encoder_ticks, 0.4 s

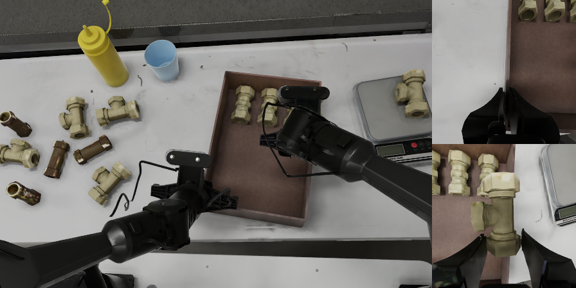R joints 47 99 -70 -22 61 63, 281 -88 111, 27 -14 -95, -7 -99 12, 46. L joints -57 79 -32 43 32 -84, 206 118 74, 49 -7 -87, -15 -99 0, 4. Camera 4 1 845, 35 11 -93, 4 -99 -11
2588,3170,1257,1796,2742,2763,46,1403,2947,1690,2536,2412,1098,4

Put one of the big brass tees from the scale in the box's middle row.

2687,3259,1218,1736,2763,2956,0,1403,2947,1690,2536,2412,1098,0
